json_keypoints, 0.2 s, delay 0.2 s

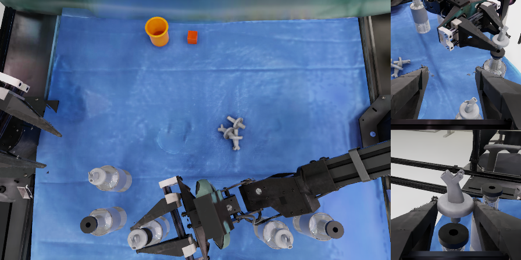R -209 115 188, -35 94 2, 94 35 0, 30. L -75 236 298, -32 -89 -33, -93 36 -6, 42. Camera -142 5 680, 24 4 -97, 1 -100 -4
{"right": {"points": [-167.8, 3.0, 185.9, -233.2, 106.7, 188.0, -185.8, 124.2, 187.7]}, "left": {"points": [-36.1, 341.9, 338.0, -103.9, 246.9, 296.1, -45.9, 224.4, 299.7]}}

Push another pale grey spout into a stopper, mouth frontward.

{"right": {"points": [-168.2, 0.5, 179.7, -219.3, 109.6, 181.1, -200.5, 116.5, 181.0]}, "left": {"points": [-36.0, 341.8, 338.1, -104.2, 247.1, 296.1, -45.6, 224.2, 299.7]}}
